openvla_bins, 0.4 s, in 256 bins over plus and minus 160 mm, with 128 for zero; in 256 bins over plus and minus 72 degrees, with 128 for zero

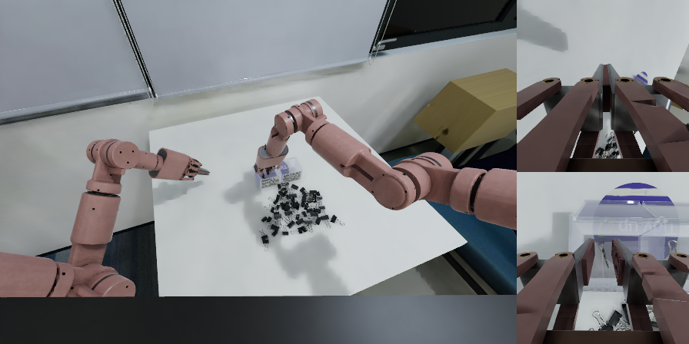R 23 1 817, -11 33 94, 95 -23 19, 19. L -186 0 774, 47 13 87, 52 -84 -15, 0. Base. Camera 658, -1 -66 -75

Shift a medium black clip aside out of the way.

130 117 116 129 128 129 62 128 128 128 128 128 128 0 128 128 128
